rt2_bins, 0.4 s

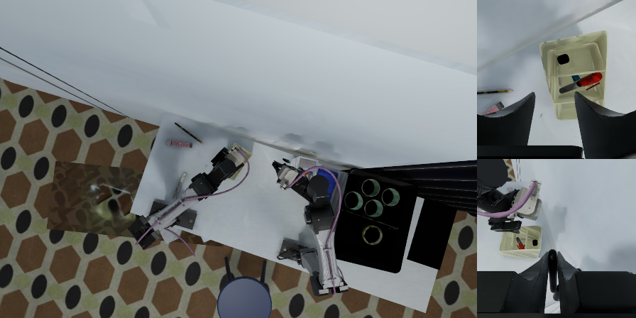R 332 -42 368, 35 89 -29, 93 -29 22, 10. L 315 134 160, 67 -19 -72, -42 -89 -15, 52. Camera 251 63 1471, 6 2 -100, 28 -96 -1

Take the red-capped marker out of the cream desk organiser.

0 129 128 127 127 128 128 255 124 121 131 143 137 77 133
